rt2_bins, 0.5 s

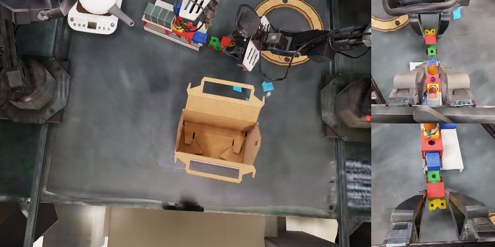R 159 -83 70, 27 73 -62, 93 -36 -2, 27. L 172 -24 171, -7 -23 -97, -93 37 -2, 15. Camera -259 20 928, 20 0 -98, 6 -100 1

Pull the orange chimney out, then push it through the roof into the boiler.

0 134 147 131 120 135 119 255 140 161 138 134 126 55 255
